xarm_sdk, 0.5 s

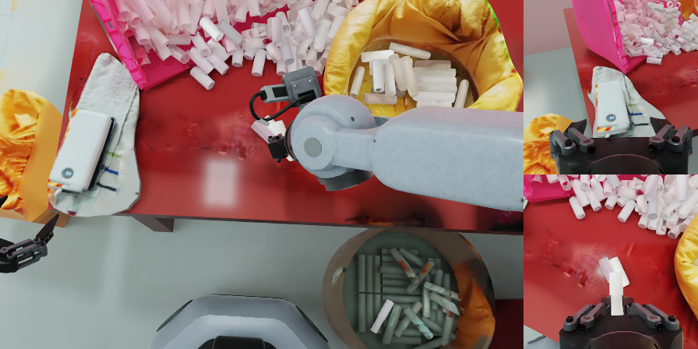R 451 -80 115, 31 14 -94, 42 -91 0, 16. L 306 329 146, 79 -21 -57, -27 -96 -3, 90. Camera 176 -51 907, 26 1 -97, 5 -100 0
right.set_servo_cartesian([451.2, -79.7, 114.9, 179.9, -19.8, 24.8])
right.set_gripper_position(149)
left.set_servo_cartesian([305.8, 329.3, 145.9, -177.2, -55.2, -18.1])
left.set_gripper_position(850)

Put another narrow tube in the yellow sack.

right.set_servo_cartesian([470.2, -109.9, 122.9, 180.0, -19.9, 22.4])
right.set_gripper_position(0)
